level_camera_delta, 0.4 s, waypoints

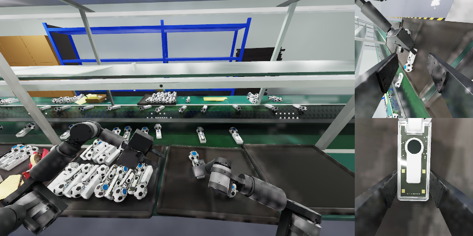R 121 605 422, -11 87 49, 98 1 22, 42. L -91 431 363, 80 60 0, -57 76 -31, 45. Base. Camera 637, -1 49 87, 100 2 0

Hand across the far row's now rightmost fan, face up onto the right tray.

R500500500500500500522 L500500500500500500499 B500500500
